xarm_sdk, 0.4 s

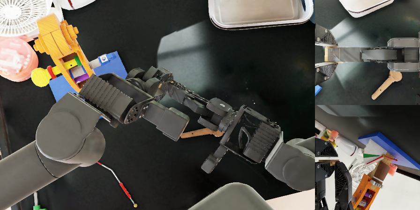R 353 -106 121, 87 47 -17, -10 48 87, 10. L 355 -100 130, 10 -49 -86, -49 73 -47, 33. Camera 190 1 928, 16 -8 -98, -46 -89 0
right.set_servo_cartesian([353.0, -105.9, 121.3, 101.0, 27.7, 123.7])
right.set_gripper_position(78)
left.set_servo_cartesian([355.1, -100.3, 130.1, -151.3, -9.7, -151.6])
left.set_gripper_position(259)

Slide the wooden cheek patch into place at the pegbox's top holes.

right.set_servo_cartesian([354.0, -105.9, 121.4, 101.0, 27.7, 123.7])
right.set_gripper_position(0)
left.set_servo_cartesian([355.5, -100.0, 129.9, -151.1, -9.4, -151.6])
left.set_gripper_position(361)
